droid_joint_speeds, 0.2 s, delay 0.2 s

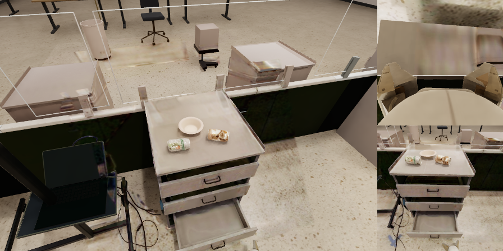R joints -73 113 78 104 27 -38 49, 405 -115 176, 78 11 -61, -14 99 0, 131. Camera 180 311 1550, 70 -19 -69, -27 -96 0

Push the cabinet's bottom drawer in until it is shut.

[0.18, 0.07, 0.02, -0.24, -0.02, 0.08, -0.02, 0.62]
